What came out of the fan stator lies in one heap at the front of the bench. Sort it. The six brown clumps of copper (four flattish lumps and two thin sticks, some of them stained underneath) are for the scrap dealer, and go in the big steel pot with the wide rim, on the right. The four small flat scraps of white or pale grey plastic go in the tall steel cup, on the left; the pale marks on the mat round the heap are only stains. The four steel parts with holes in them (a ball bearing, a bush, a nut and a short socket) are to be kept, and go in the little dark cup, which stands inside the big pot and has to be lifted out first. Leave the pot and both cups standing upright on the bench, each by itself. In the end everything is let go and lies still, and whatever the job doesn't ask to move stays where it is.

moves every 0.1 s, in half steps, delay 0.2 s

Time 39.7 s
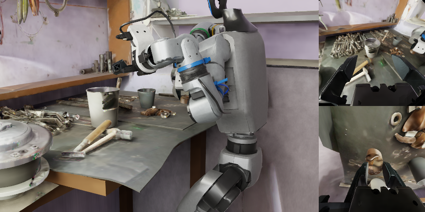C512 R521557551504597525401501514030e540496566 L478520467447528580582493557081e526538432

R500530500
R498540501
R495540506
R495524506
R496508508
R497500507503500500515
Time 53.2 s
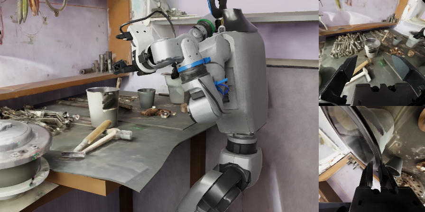C512 R510539571467565568476564427010e552485569 L478520467447528580582493557081e526538432

hold
R500504500
R498508501
R499512498
R499514498e489490491
R498516497e488486489
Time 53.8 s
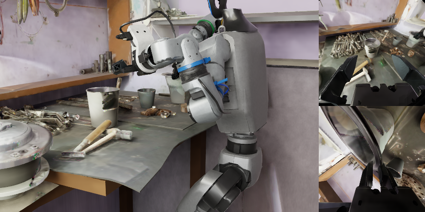C512 R511540572468564570476566428010e552485569 L478520467447528580582493557081e526538432

R502514496
R505514497
R500500500500500500500
hold
hold
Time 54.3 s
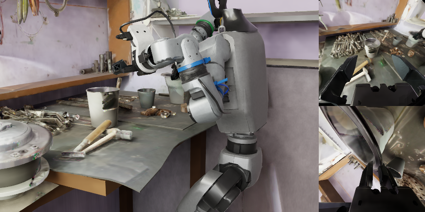C512 R510540573466562570475566429010e550484568 L478520467447528580582493557081e526538432

hold
R502502499500500500517
R500502500500500500517
R500502497497500500511
R500504497
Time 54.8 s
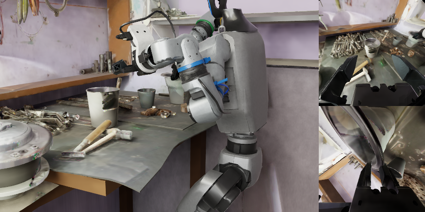C512 R510540573467562571475567430021e550484568 L478520467447528580582493557081e526538432

R500504497
hold
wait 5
R509484481
R518466460
R524456440492512496500
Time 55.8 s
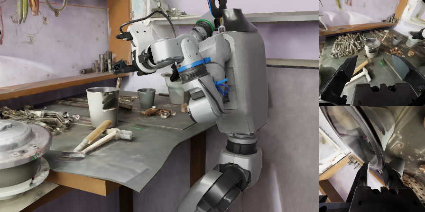C512 R510539572467562571475566430027e550482567 L478520467447528580582493557081e526538432

R525460434483524493500
R516476440468544489500e479454456
R507490451458558488500e481464462
R504504461451568493500
R502510464449570497500
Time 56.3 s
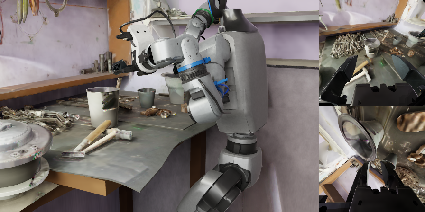C512 R513531560484574566463557427027e548476562 L478520467447528580582493557081e526538432

R499510467453570506500
R498512465454570511500
R503520469460570516507e506496501
R506526474464572518507e512494504
R518542485469576519512
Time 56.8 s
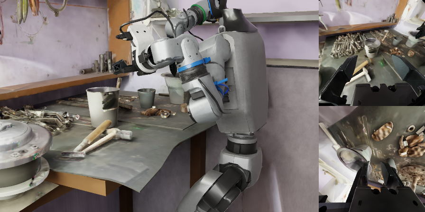C512 R514535553509593537425530441030e546476561 L478520467447528580582493557081e526538432

R526556489474578518509
R533566494478578518513
R534572496482576520509
R526568499488566521507
R514562500492554520500
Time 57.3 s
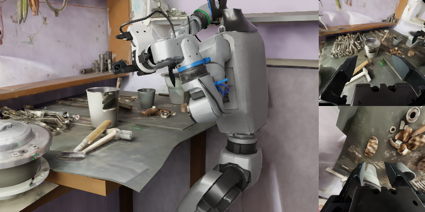C512 R518546551509599513402511484047e549478564 L478520467447528580582493557081e526538432

R503534498498532514500
R499512498500514507500e501518509
R496498498e501508504
R496498498
R494496499
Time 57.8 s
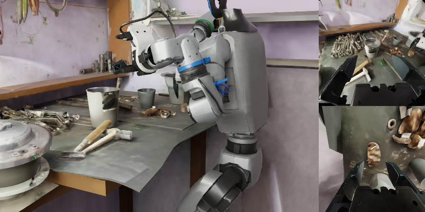C512 R522556551503600506401502515052e549485568 L478520467447528580582493557081e526538432

R496496498
R496498498
hold
hold
hold
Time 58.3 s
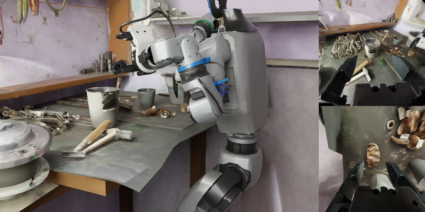C512 R521556551502600506401501514052e549486568 L478520467447528580582493557081e526538432

hold
R503508500
R507514503
R508520504
R509522506
R506522505
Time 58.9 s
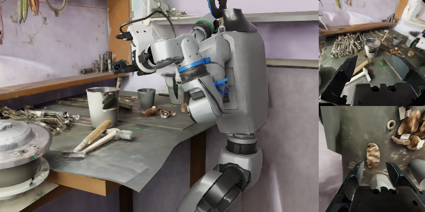C512 R522557551501600506401501514052e549487568 L478520467447528580582493557081e526538432

R504524502
R503524500
R501526502
R501524504
R501524504
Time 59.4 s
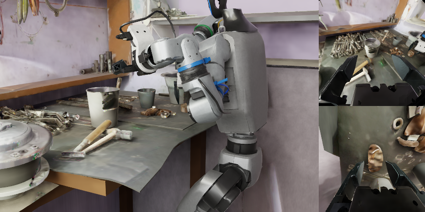C512 R522562551502600506401501513052e548490569 L478520467447528580582493557081e526538432

R501524504
R501518502
R502510503
R502504503
R502504503
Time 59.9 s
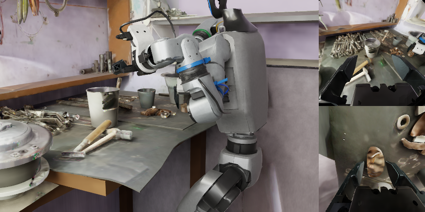C512 R522566551502600506401501513052e546492569 L478520467447528580582493557081e526538432

R502504503
R502502503
hold
R501502502500502500460
R500500500500502500460
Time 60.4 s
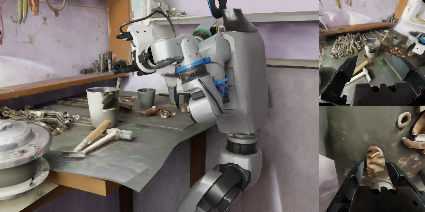C512 R522566551502600507401501514052e546492569 L478520467447528580582493557081e526538432

R500500500500500500462
R503500498499500498469
R502500499499500498469
R502500499499500498469
R500470500
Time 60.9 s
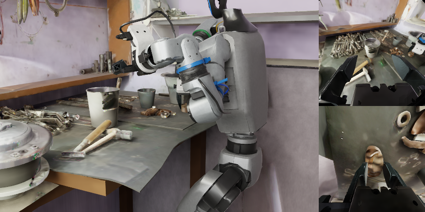C512 R522566552501600507401500514032e547491569 L478520467447528580582493557081e526538432

R500438500
R473406497495500506490
R454394491488498511490
R434390490485498513490
R422390494484498516490
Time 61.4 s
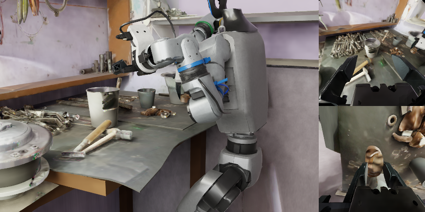C512 R519552552501600504401500515032e550485568 L478520467447528580582493557081e526538432

R429408496486498515490e501490494
R440424498489500515490e498496497
R460452499494500512490
R476472500499498508490
R487486499500498507490
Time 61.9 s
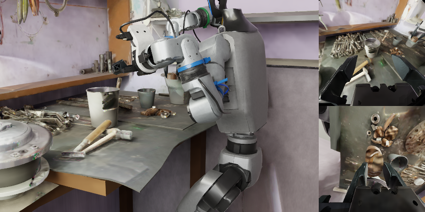C512 R508536551495600495401496516032e552480567 L478520467447528580582493557081e526538432

R489490498502498506490
R489490498502498506490
R490490500
R493492500
R494496499
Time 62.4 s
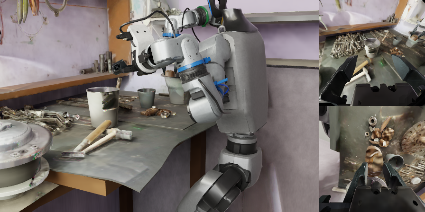C512 R507534551493600494401494515032e552480566 L478520467447528580582493557081e526538432

R496498501
hold
hold
hold
hold
